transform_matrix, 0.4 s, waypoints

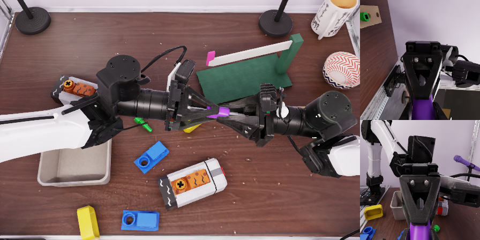R 255 -86 221, 8 99 8, 100 -9 3, 21. L 257 -63 223, -8 -99 -9, -3 -9 100, 22. Camera 3 0 723, 43 0 -90, 0 -100 0
right matrix: -0.041 0.996 0.083 0.255 -0.079 -0.086 0.993 -0.086 0.996 0.034 0.082 0.221; gripper: 0.021
left matrix: 0.996 -0.029 -0.079 0.257 -0.081 -0.093 -0.992 -0.063 0.022 0.995 -0.095 0.223; gripper: 0.022

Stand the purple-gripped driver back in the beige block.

right matrix: -0.040 0.996 0.083 0.254 -0.078 -0.086 0.993 -0.086 0.996 0.033 0.081 0.222; gripper: 0.000
left matrix: 0.996 -0.031 -0.078 0.257 -0.081 -0.090 -0.993 -0.063 0.024 0.995 -0.092 0.223; gripper: 0.040
